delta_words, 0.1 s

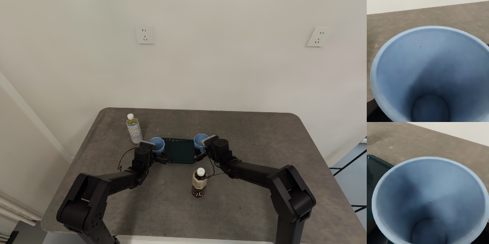R 97 740 527, -44 47 76, 87 0 50, 73. L -131 748 504, 25 47 85, 96 0 -28, 71. Camera 840, 0 73 68, 100 0 0

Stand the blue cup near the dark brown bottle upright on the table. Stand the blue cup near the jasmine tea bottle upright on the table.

R right 25 near 15 cw 3 close 41 L left 12 down 1 near 17 tipaway 0 close 41
